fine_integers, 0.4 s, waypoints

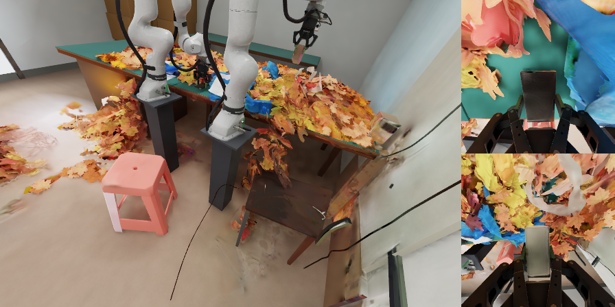R 487 -434 659, -13 0 -99, 4 -100 -1, 42. L 299 172 312, 0 1 -100, 18 -98 0, 66. Camera -762 -730 832, 67 35 -65, 55 -83 12
48668,-43355,65871,-31309,-569,2061,4209,29872,17205,31218,-31239,-2809,-45,6587

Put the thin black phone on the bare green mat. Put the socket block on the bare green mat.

50447,-36747,65071,-31272,-2170,1809,191,29922,17272,29825,-31265,-2777,-35,2608
